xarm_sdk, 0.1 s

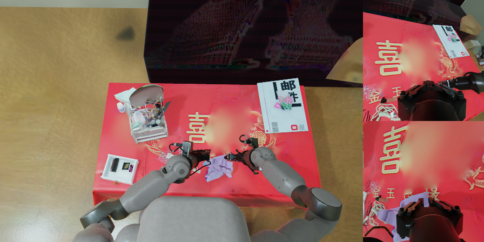R 459 -234 18, 22 43 -87, 5 -90 -43, 12. L 452 -137 170, 47 -51 -72, -28 -86 43, 0. Camera 63 -20 1426, 39 2 -92, 3 -100 -1
right.set_servo_cartesian([459.2, -233.8, 18.3, -153.6, -12.8, -3.1])
right.set_gripper_position(116)
left.set_servo_cartesian([451.9, -137.0, 169.6, 149.4, -33.3, 0.2])
left.set_gripper_position(0)

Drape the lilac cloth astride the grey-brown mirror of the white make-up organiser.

right.set_servo_cartesian([462.1, -235.6, 19.0, -153.8, -13.9, -3.5])
right.set_gripper_position(0)
left.set_servo_cartesian([451.9, -136.9, 169.5, 149.4, -33.2, 0.2])
